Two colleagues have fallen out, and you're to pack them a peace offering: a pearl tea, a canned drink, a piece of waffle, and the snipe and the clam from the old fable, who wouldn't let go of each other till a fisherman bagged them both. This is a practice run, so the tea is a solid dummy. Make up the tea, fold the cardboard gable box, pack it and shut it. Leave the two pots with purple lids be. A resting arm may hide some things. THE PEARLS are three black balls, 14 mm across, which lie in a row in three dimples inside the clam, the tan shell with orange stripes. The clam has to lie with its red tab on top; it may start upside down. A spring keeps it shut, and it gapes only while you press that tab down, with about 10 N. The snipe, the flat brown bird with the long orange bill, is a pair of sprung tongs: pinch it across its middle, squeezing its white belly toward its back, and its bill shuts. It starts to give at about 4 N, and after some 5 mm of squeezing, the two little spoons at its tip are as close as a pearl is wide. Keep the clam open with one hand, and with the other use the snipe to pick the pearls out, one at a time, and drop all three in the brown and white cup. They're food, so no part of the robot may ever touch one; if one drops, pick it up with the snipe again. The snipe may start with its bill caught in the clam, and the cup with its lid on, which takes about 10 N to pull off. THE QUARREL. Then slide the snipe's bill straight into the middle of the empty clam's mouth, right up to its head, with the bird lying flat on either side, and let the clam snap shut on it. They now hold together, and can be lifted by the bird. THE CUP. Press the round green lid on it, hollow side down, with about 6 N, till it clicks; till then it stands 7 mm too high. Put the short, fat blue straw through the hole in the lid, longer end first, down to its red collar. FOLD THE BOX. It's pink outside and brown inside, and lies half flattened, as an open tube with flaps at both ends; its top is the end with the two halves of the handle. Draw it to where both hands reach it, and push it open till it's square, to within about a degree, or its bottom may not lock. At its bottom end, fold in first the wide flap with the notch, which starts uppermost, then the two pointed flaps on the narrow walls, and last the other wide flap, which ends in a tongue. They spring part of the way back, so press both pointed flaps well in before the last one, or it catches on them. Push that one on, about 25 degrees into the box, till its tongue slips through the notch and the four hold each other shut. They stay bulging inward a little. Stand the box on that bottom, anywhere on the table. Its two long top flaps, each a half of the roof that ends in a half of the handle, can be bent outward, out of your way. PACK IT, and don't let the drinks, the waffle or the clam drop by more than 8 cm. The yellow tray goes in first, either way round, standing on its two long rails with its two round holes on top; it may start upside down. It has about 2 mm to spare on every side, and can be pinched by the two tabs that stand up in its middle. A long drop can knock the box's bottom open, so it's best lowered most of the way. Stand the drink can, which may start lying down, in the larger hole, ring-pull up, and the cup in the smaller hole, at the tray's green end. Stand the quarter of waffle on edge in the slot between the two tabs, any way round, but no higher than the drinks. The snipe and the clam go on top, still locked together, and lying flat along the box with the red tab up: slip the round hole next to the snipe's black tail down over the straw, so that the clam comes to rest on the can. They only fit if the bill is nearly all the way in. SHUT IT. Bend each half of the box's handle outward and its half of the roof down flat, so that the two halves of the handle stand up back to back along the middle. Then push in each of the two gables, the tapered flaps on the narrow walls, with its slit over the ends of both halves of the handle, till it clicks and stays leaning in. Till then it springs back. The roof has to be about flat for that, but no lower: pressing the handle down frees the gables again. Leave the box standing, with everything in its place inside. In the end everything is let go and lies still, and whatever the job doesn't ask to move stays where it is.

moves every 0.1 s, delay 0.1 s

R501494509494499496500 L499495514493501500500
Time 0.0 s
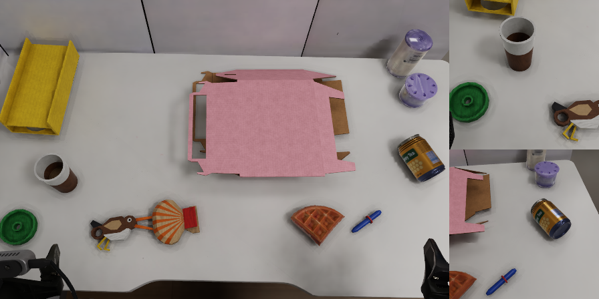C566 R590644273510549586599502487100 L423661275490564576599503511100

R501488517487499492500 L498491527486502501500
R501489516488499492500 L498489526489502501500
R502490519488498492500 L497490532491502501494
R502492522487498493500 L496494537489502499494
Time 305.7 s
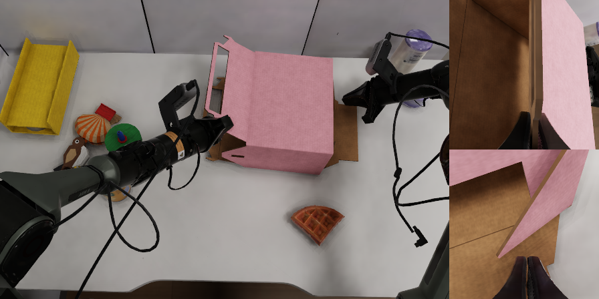C566 R578704371434572521545515588000 L506678343568547557560420494002

R510479485484519504500 L499499497
R512480485484520504500 L499499497
R512481485484520504500 L499499497
R512482485484520504500 L499499497
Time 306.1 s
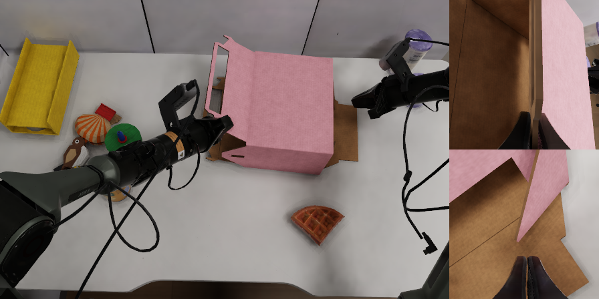C566 R581699366435573521561533572000 L506678343568547557560420494002

R511483485484520504500 L499499497
R511484484485520504500 L500499497
R510486484485520505500 L499499497
R510487485485520505500 L500499497
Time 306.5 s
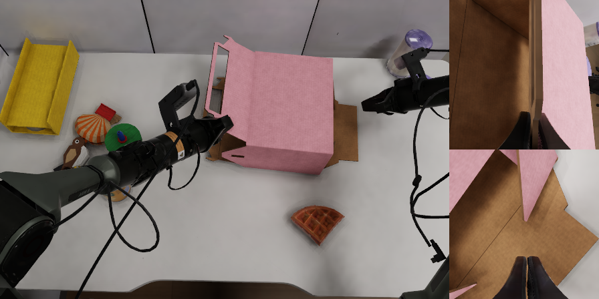C566 R584694361437574522573547550000 L506678343568547557560420494002

R511490486485520504500 L500499497
R511492486484520504500 L499499497
R511496487484520504500 L497499497
R511500488484520504500 L495499497
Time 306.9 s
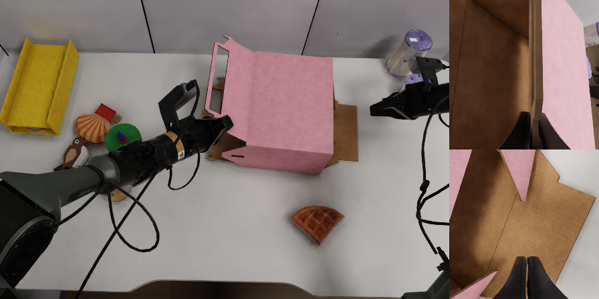C566 R587692357438575523578556527000 L506678343568547557560420494002

R511510491483519505500 L493499497
R512518494483518505500 L492499498
R509515497488512503500 L493499499
R507518499491508502500 L492499500
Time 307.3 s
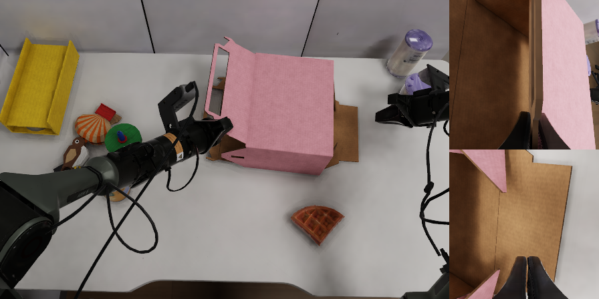C566 R590695353438576521577564496000 L506678342568547556560420494002

R506516501494506502500 L492499500
R505515502495505502500 L493499500
R505514502495505501500 L493499500
R505510503496504501500 L494499500
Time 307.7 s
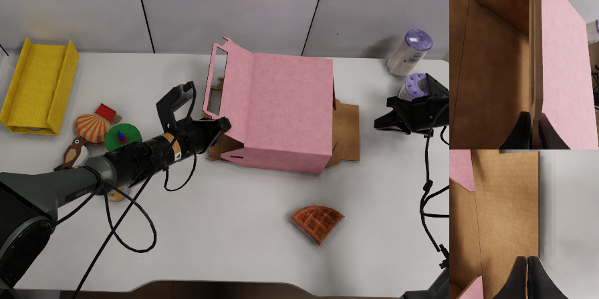C566 R591701353438576518575565486000 L505678342568547556560420494002

R504508503497503500500 L494499500
R504508502498503500500 L494499500
R504508502497503500500 L494499500
R504508502497503500500 L494499500
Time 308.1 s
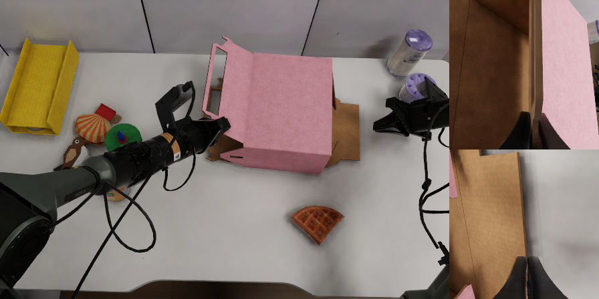C566 R591704353437576517574565481000 L505678342568547556560420494002

R504506502498502500500 L494499500
R503503502 L494499500
R503500501 L495499500
R502499501 L495499500
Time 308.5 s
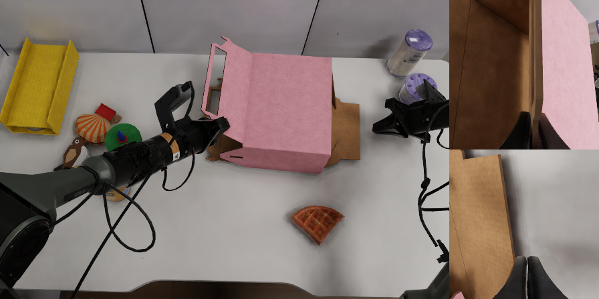C566 R592706353437576516573565478000 L504678342568547556560420494002

R502499501 L495499500
R501499501 L495499500
R501499501 L495499500
R501499501 L495499500
R501499501 L495499500
R501499501 L495499500
L496499500
L495499500
L495499500
L495499500
L495499500
L495499500
R495508499 L495499500
R488517499 L495499500
R483522499 L495499500
R479523498 L495499500
R479516499 L495499500
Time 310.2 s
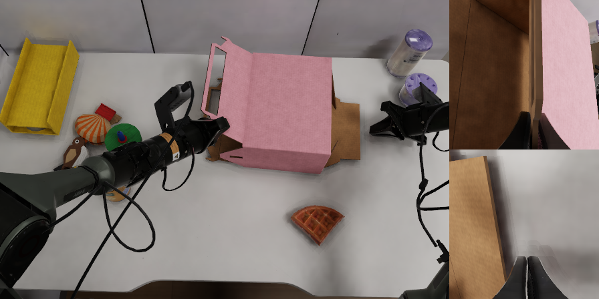C566 R591711353438577517573564477000 L504678342568547556560420494002

R481509500 L496499500
R485499501 L496499500
R488492501 L495499500
R491492500 L495499500
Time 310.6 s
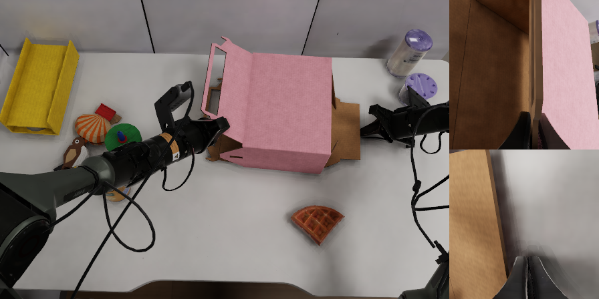C566 R586713353438577516573564478000 L504678342568547556560420494002

R492488500 L497499500
R493487500 L498499501
R492487500 L500498501
R492489499 L499498501
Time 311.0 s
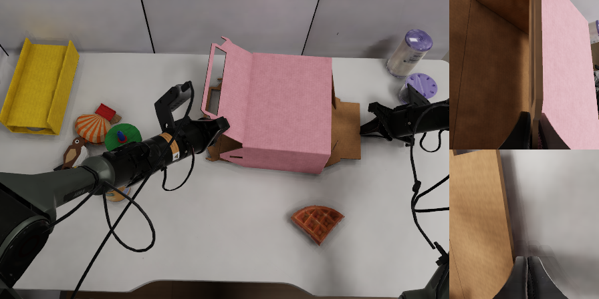C566 R585711354438577517573564477000 L504678342568547556560420494002

R492492498 L500500502
R492495498 L502500503
R493496497 L504500503
R493496497 L506500504
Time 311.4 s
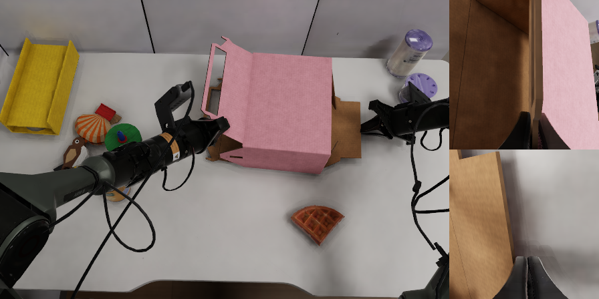C566 R585710354439577518573564477000 L504678342568547556560420494002

R493496497 L505500504
R493496498 L503500503
R493495498 L501500503
R494496498 L499500503
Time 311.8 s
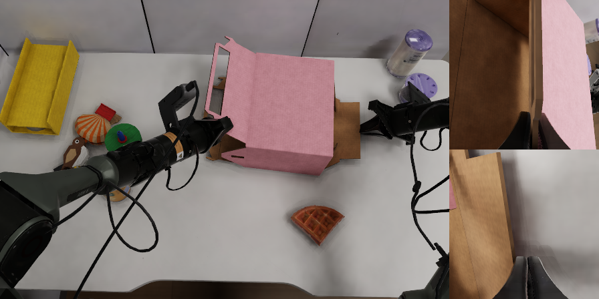C566 R585710354439577518573564477000 L506678342568547556560420493002

R494496498 L499500503
R495497498 L499500504
R495497498 L499500503
R494497498 L499500503
R495497498 L499500503
R495497498 L499500504
R495497498 L499500503
R494497498 L499500503
R495497498 L499500503
R495497498 L499500503
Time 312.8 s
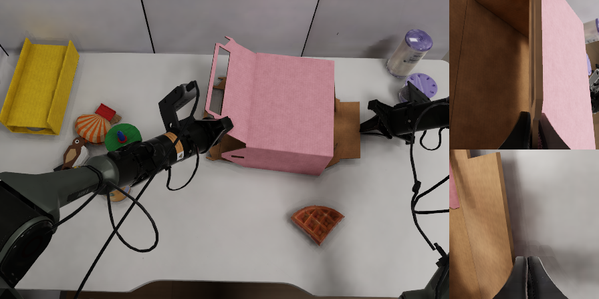C566 R584709354439577518574564477000 L506678342568547556560420493002

R496497498 L499500504
R496497498 L499500503
R496498498 L499500503
R496498498 L499500504
R496498498 L499500504
R497498498 L499500503
R497498498 L499500503
R497498499 L499500504
R497498499 L499500503
R497498499 L499500503
R497498499 L499500504
R498498499 L499500503
R498498500 L499500503
R498498500 L499500503
R498499500 L499500503
R499499500 L499500503
L499500504
R498499500 L499500503
R499499500 L499500503
L499500504
R499499500 L499500503
L499500503
R495493500 L499500505
R491487500 L499500506
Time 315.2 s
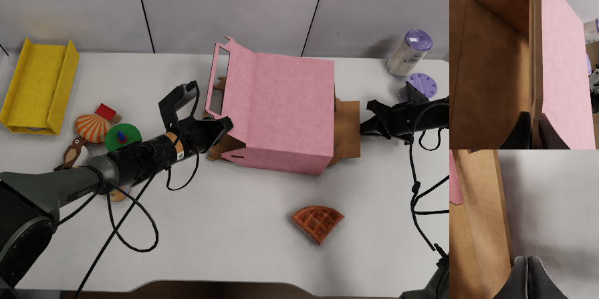C566 R584709354438577517573564478000 L506678342568547556560420493002

R487483500500501501500 L499500507
R484481499500500502500 L499500507
R483483499500500504500 L500500506
R482486499500500505500 L500500505
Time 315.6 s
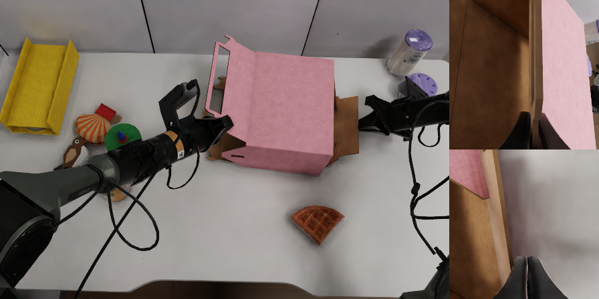C566 R581704354438576518573564478000 L506678343568547556560421493002

R481488500500500505500 L499500504
R485492499500500504500 L499500504
R486494499500500504500 L499500504
R487495499500500504500 L499500504
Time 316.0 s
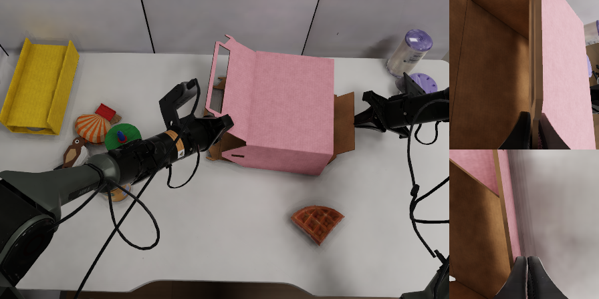C566 R577700354436574519571567478000 L506678343568547556560420494002

R487495499500499504500 L499500504
R487495500500499503500 L499500504
R489494500501499503500 L499500503
R491494500501499503500 L499500503
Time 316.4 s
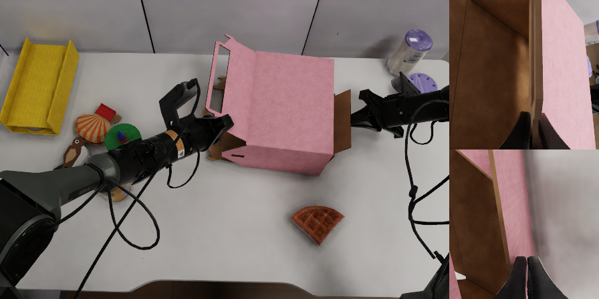C566 R574699354433572519569569478000 L506678343568547556560420494002

R493496500 L499500503
R495497500 L499500504
R496497500 L499500504
R496498500 L499500503
